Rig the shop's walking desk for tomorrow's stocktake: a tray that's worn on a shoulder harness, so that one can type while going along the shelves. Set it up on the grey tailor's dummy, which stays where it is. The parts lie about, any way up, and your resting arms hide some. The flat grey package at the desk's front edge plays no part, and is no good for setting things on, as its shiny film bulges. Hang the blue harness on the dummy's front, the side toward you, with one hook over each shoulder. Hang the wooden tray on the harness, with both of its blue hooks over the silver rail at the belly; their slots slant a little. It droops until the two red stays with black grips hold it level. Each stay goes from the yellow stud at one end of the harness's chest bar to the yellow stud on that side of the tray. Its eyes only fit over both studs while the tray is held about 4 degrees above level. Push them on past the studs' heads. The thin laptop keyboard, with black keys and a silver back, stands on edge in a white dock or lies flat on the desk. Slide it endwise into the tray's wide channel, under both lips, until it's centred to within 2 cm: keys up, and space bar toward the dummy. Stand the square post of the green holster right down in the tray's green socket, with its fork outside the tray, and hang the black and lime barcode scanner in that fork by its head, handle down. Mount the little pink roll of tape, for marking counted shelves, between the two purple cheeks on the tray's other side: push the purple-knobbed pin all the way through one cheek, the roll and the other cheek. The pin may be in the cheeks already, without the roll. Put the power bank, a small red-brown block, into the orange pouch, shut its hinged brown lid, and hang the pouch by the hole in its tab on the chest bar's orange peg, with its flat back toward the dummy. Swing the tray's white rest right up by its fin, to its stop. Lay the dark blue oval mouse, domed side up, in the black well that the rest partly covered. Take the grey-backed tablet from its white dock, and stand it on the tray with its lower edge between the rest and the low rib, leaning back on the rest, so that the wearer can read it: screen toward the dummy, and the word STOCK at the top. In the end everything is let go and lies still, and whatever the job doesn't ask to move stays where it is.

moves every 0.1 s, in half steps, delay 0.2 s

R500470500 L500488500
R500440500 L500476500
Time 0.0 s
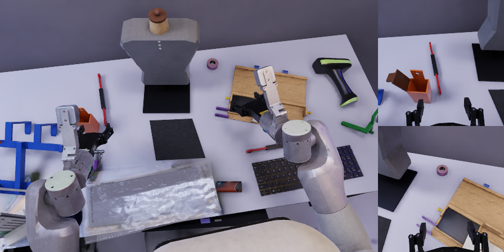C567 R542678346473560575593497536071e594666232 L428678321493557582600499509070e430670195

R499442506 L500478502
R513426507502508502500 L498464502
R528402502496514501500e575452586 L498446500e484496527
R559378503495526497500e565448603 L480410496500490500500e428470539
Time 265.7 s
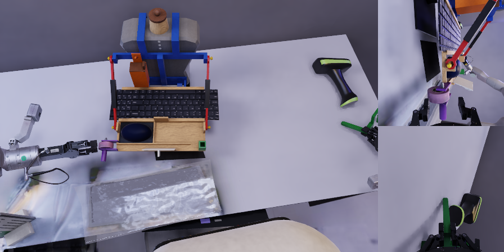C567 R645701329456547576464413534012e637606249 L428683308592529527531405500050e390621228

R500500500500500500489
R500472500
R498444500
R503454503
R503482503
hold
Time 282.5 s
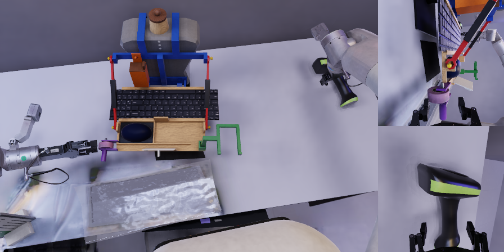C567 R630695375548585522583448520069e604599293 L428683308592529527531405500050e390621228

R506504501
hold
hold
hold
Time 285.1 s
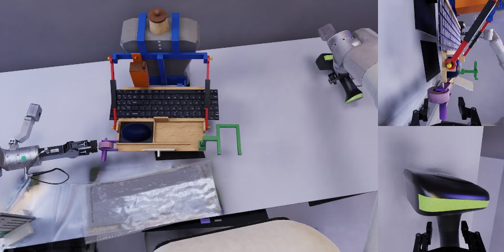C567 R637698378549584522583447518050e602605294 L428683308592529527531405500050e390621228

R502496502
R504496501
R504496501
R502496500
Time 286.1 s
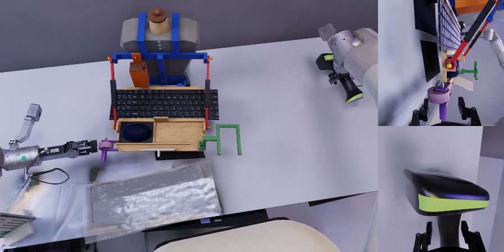C567 R637698377549584522583447518050e602604294 L428683308592529527531405500050e390621228

hold
R482500498501494504490
R464498496503488507490
R444496492506482511490
R433494489507480514490
R443494489506484511490
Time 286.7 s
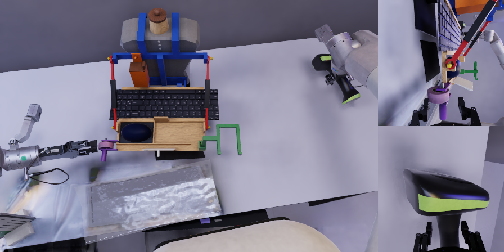C567 R632698377545586526583449523050e606602292 L428683308592529527531405500050e390621228

R443494488506484510490
R436494484508482512490
R427496480507480514490
R452496487506486510490
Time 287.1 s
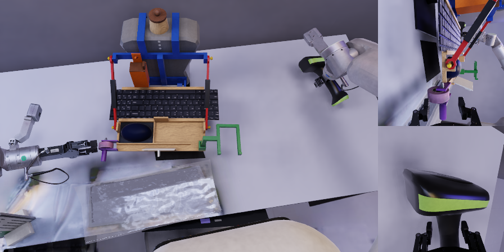C567 R620697374534587535584455531050e613598287 L428683308592529527531405500050e390621228

R452494485506486510490
R441492481508484510490
R428492476510482512490e532508466
R451494483506488510490e524510475
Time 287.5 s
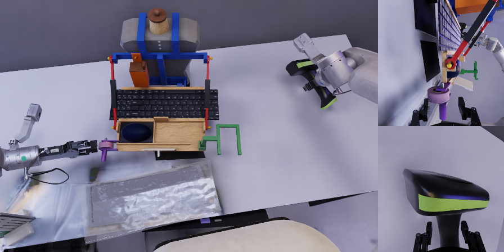C567 R608696371523587542583459539050e619596282 L428683308592529527531405500050e390621228

R453498479506490511490
R442494475508486512490
R428490472507482514490
R451490483506488510490
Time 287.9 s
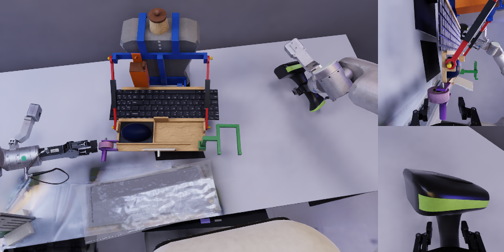C567 R597694367512586549581463545050e623597277 L428683308592529527531405500050e390621228

R452488483508490510490
R441484481510486512490
R428482474509484514490
R451486483506488510490
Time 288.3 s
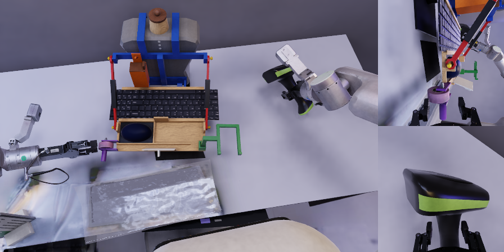C567 R585692363501584555579466551050e626597273 L428683308592529527531405500050e390621228

R452484483506488510490
R443476481508488512490e513510480
R432472475509486516490e513512478
R456486478506490511490
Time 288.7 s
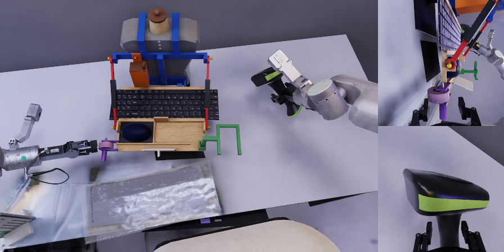C567 R574688360489580559577469556050e628597270 L428683308592529527531405500050e390621228

R459486474504490509490
R446474476508488512490
R434466473507484514490
R455476482506488510490
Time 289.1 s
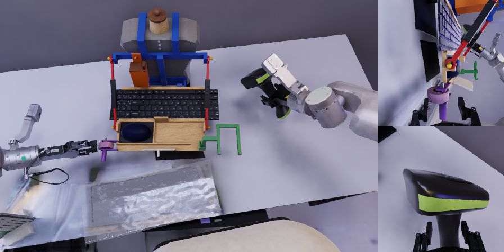C567 R563684355478576561575473561050e630598267 L428683308592529527531405500050e390621228

R442462475509486514490
R421446460512480519490
R411430450515476524490
R419424449515476526490
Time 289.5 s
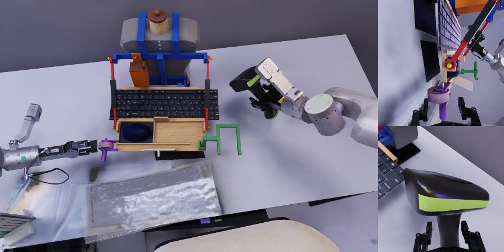C567 R551677350464569563570476567050e632598264 L428683308592529527531405500050e390621228

R426424457514476528490
R429424468516476528490
R431426477516478528490
R431430481516478528490
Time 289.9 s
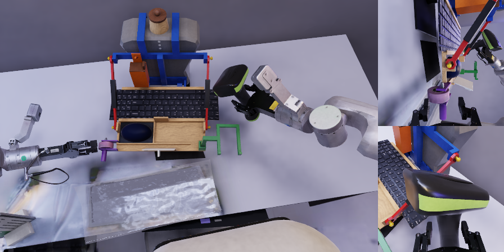C567 R534661341441553561561480576050e634598259 L428683308592529527531405500050e390621228

R430432474518478529490
R431436470518478529490
R437452461514480528490
R444464459513482525490e492520519
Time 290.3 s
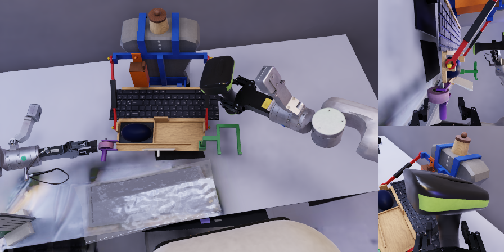C567 R520646336423530556553482583050e634598260 L428683308592529527531405500050e390621228

R462484467508488518490e493520513
R464496457506488520490
R458496448509486523490
R461500453506488518490
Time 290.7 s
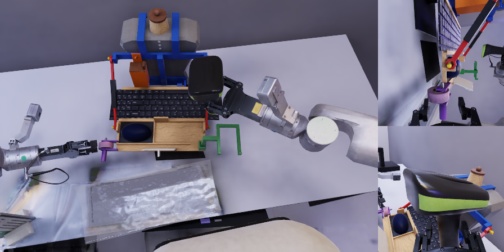C567 R510637329413510549547481586050e632601263 L428683308592529527531405500050e390621228

R468506448504490517490
R469502438508490520490
R466506429505490522490
R478516425504492519490
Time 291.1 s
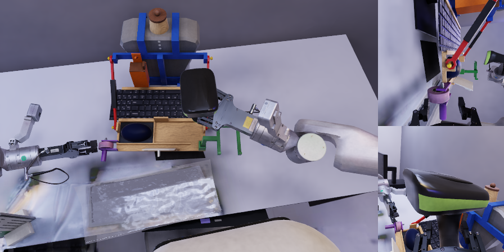C567 R503635320410493543543481588050e629604268 L428683308592529527531405500050e390621228

R488526424503492515490
R492530425501494513490
R495522450500496508490
R506534456497498505490e500532490
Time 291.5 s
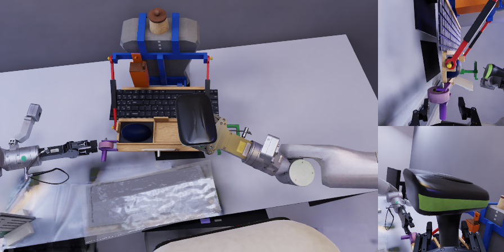C567 R499637305410478537541481589050e626610272 L428683308592529527531405500050e390621228

R519544453497502505490e504534480
R524556446495502505490
R515540460
R521544470494502499490
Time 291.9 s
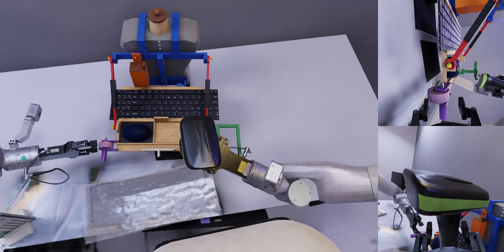C567 R501642296411474537542482589050e626616270 L428683308592529527531405500050e390621228

R531550470496504499490
R538564467495504497490
R528548477495502497490
R531548482493504496490
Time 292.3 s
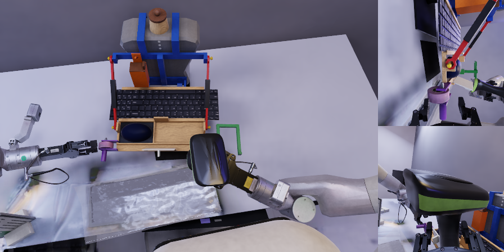C567 R506651289412474539544483588050e626620267 L428683308592529527531405500050e390621228

R538552484495506497490
R541562480493506494490
R530546486495504497490
R525538497495502497490
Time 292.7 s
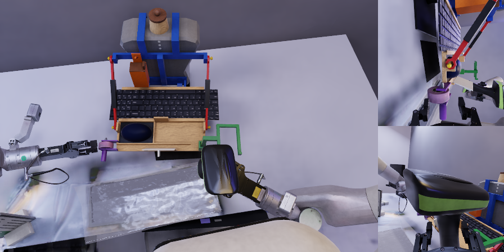C567 R513661286413477543547485587050e627622265 L428683308592529527531405500050e390621228

R521532507497504497490
R521530509
R516524503497502497490
R513520505
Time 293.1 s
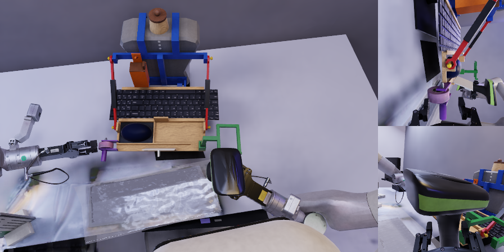C567 R519668287414479546550486586050e627623264 L428683308592529527531405500050e390621228

R512516503
R510516502
R508514502498502500490
R508512502e502506490
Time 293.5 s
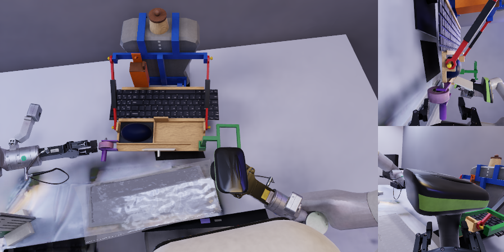C567 R521671289414481548550486585050e627623263 L428683308592529527531405500050e390621228

R506512499498500500490e504504491
R508512502
R502506498
hold
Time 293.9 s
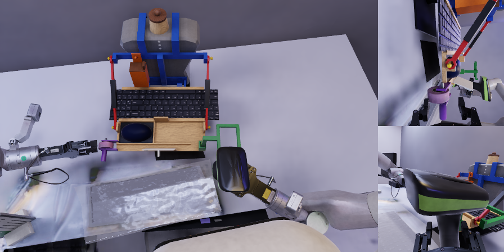C567 R523673289415481549551486585050e627624262 L428683308592529527531405500050e390621228

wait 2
R500502500500500498490
R501502504
R502500509
R503500513500500498490
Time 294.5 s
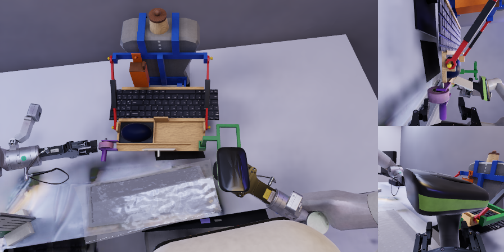C567 R523674290414482549551486585050e628624262 L428683308592529527531405500050e390621228

R505502515
R503502515503500497490
R501504513
R503502513
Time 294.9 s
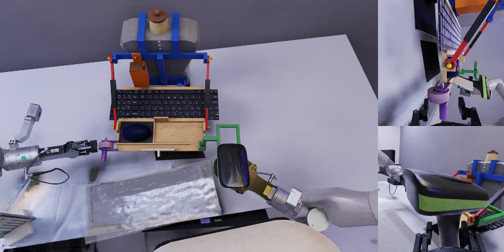C567 R524674292414483549551485585050e628623263 L428683308592529527531405500050e390621228

R501500513
R501500513
R501502513
R499502514
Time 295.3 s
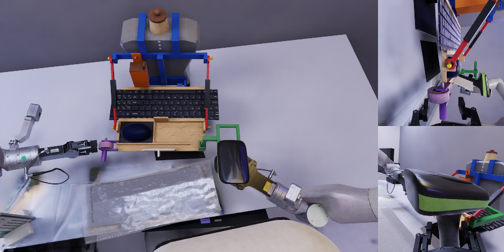C567 R524674295414484549551484585050e628622263 L428683308592529527531405500050e390621228

R499500512
R499498512
R499500512
R499500512
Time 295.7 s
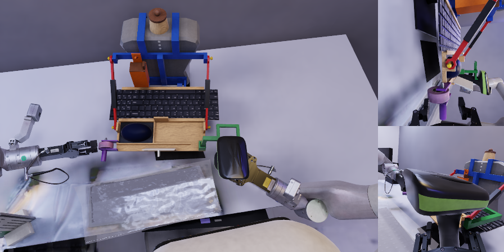C567 R524674297414484549551484584050e627622264 L428683308592529527531405500050e390621228

R499500512
R499500514
R499500512
R499500512
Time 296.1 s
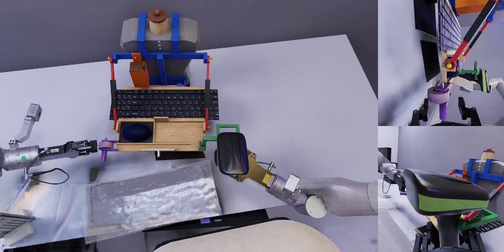C567 R524674300414484549551484584050e627622265 L428683308592529527531405500050e390621228

R499502512
R499502512
R499502512
R499500514e501504494
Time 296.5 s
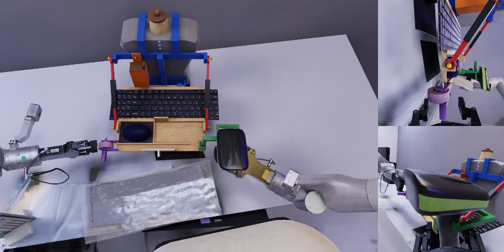C567 R524674303414484549551484584050e627622266 L428683308592529527531405500050e390621228

R499500512e501504494
R503502513
R501504513
R499502512
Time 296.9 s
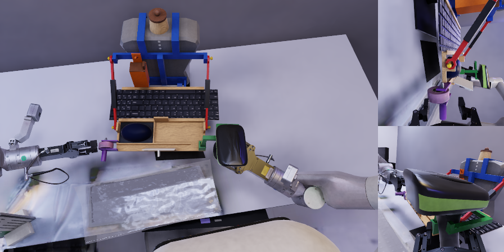C567 R524674306414484549551484585050e626622265 L428683308592529527531405500050e390621228

R499500512
R499500514
R499500512
R499502512
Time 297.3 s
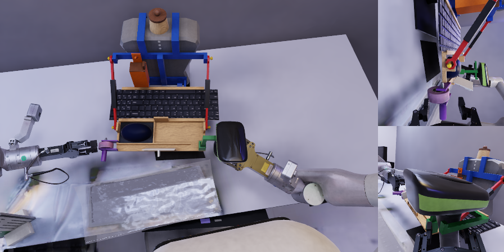C567 R524675308414484549551484584050e626622266 L428683308592529527531405500050e390621228

R499506512
R498504510
R499508506e499510494
R499512506e497514493
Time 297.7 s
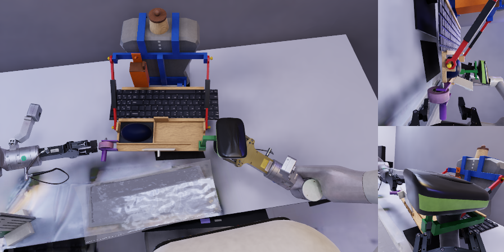C567 R524675311414484549551484584050e625623267 L428683308592529527531405500050e390621228

R501516504
R498516500
R498514502
R500512502
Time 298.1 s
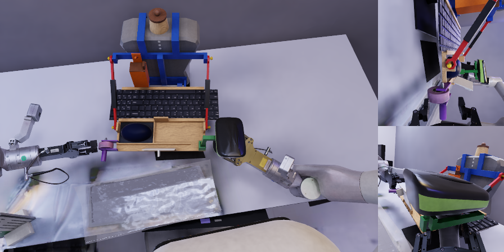C567 R524677312414484549551484585050e625625267 L428683308592529527531405500050e390621228

R500510502
R502508500
R500500500500500500490
hold
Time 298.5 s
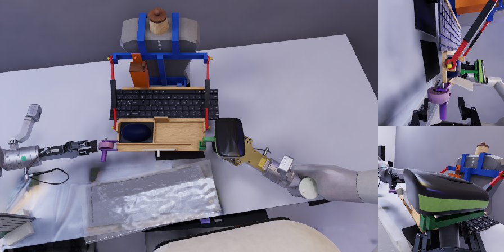C567 R523678312414483548551484585050e624626267 L428683308592529527531405500050e390621228

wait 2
R500500500500500500519
R500500500500500500519
R500500500500500500517
R500502500500500500505
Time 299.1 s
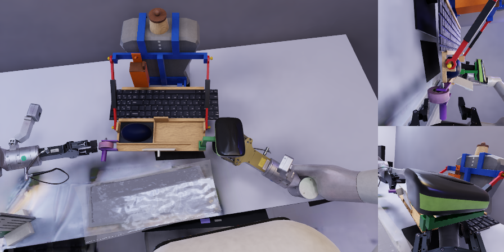C567 R523678312414483548551484585058e624626267 L428683308592529527531405500050e390621228

hold
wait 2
R514504491
R526506485
R530510486
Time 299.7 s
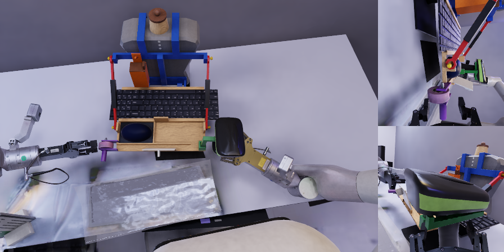C567 R524678312414482548551484585068e624626267 L428683308592529527531405500050e390621228

R518506492
R516506493
R516504491
R516506491
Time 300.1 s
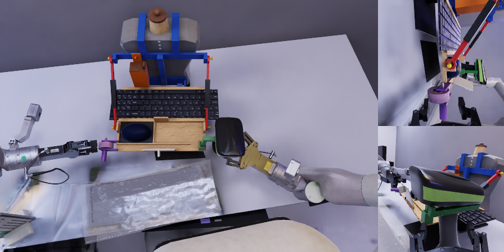C567 R528679309414482548551484585068e625625265 L428683308592529527531405500050e390621228

R516504493
R516504493
R516506493e510500482
R511504494e508502483
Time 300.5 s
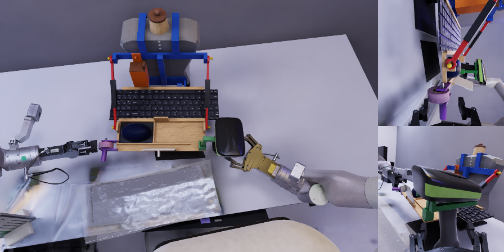C567 R531679308414482548551484585068e626625263 L428683308592529527531405500050e390621228

R509506498
R504504499
hold
hold
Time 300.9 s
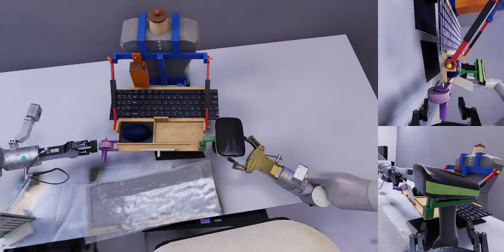C567 R532680307414482548551484585068e627625262 L428683308592529527531405500050e390621228

hold
L498498491507500504481
L495494485513498507481
L488484479520494513488
L484476478525492518500
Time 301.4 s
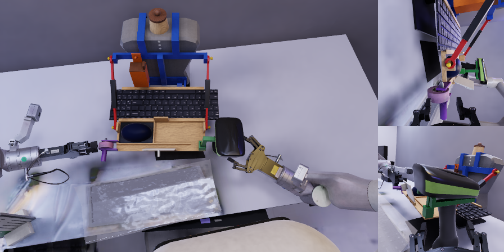C567 R532680307414482548551484585068e627625262 L428683307591530528532405496039e389620225

L474462480528490523500
L465454482530488523500
L452444485527486524500
L444444484525486526500
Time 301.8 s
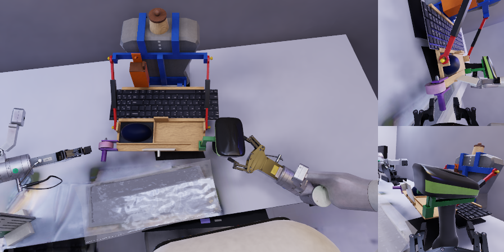C567 R532680307414483548551484585068e627625262 L424678303584537540546413482032e385614211

L432438483527486526500
L423438479527486528500
L413436475524488532500
L408436472521492533500
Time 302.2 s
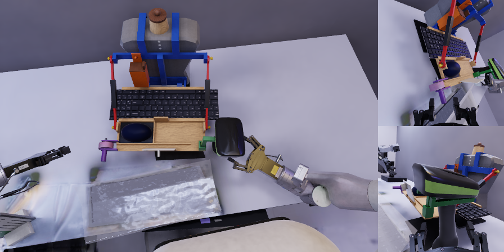C567 R532680307414483548551484585068e627625262 L412667300572543555564428472032e385606195

L420446472518496529500
L434456473513500525500
L440464474509502524500
L439466472510504527500
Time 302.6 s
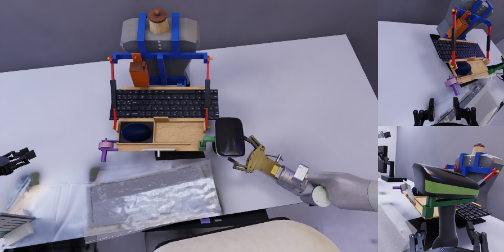C567 R532680307414483548551484585068e627625262 L395656294559549564579448466032e387601184

L438472466508508528500
L453480473505508522500
L455486470503510523500
L450494456501516531500e504482493
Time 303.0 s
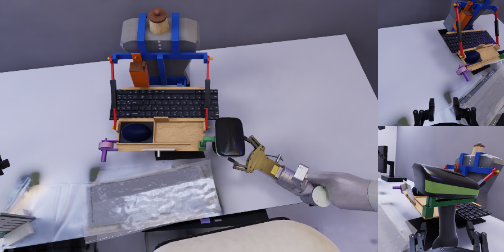C567 R532680307414483548551484585068e627625262 L384651288553557563585466460032e389599179

L446498449499520533500e503480495
L451514444493522531500
L457518445494522529500
L459522444494524527500
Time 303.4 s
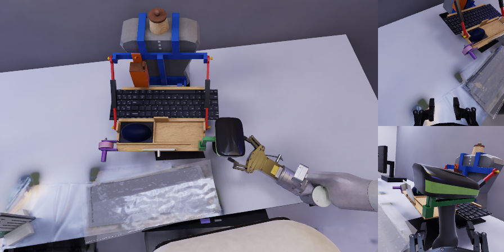C567 R532680307414483548551484585068e627625262 L374651278547568556584485448032e390596178

L475514464495514515500
L478518460493514513500
L473526445492522519500
L476528450488514516500
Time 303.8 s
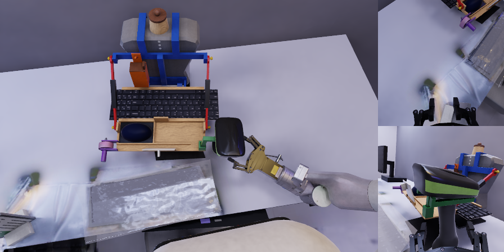C567 R532680307414483548551484585068e627625262 L368654269543577547577496436032e390593178

L480526453489516514500
L480524451491520514500
L481524449489518512500
L490514471494510507500
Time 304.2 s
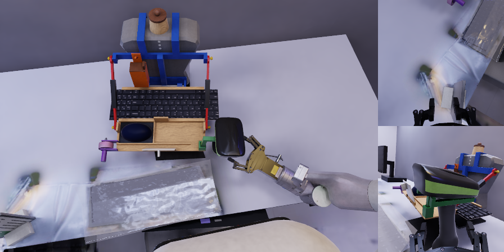C567 R532680307414483548551484585068e627625262 L364659260540584537567500426032e391586180

L491510476495508505500
L492510472495510505500
L490510471495508505500
L491508477497508505500
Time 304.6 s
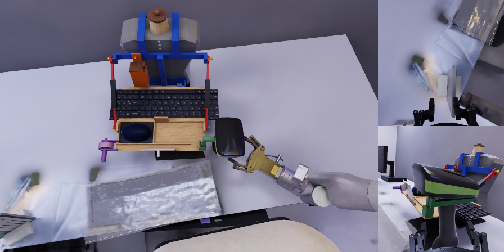C567 R532680307414483548551484585068e627625262 L362662253539587529560501420032e391583182

L494506480497506503500
L496504483497506503500
L494504482495506503500e504480511
L495506485495504503500e503478515
